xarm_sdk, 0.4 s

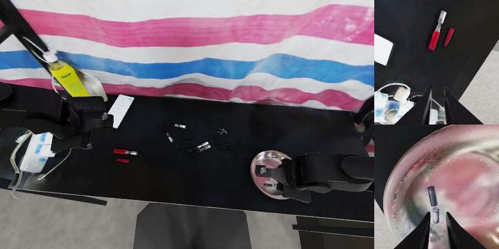R 308 -264 17, 1 -1 -100, 97 -25 1, 21. L 409 302 121, 0 0 -100, -97 -23 0, 17. Base. Camera 219 23 556, 50 0 -87, -1 -100 0
right.set_servo_cartesian([307.8, -263.5, 17.0, 179.5, 0.3, 75.6])
right.set_gripper_position(181)
left.set_servo_cartesian([408.6, 302.0, 121.1, 179.9, 0.1, -77.0])
left.set_gripper_position(144)
base.move(0.0, 0.0, 0.0)

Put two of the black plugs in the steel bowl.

right.set_servo_cartesian([305.1, -259.7, 19.3, 180.0, -0.2, 75.8])
right.set_gripper_position(189)
left.set_servo_cartesian([408.4, 302.1, 121.0, 179.9, 0.1, -77.0])
left.set_gripper_position(146)
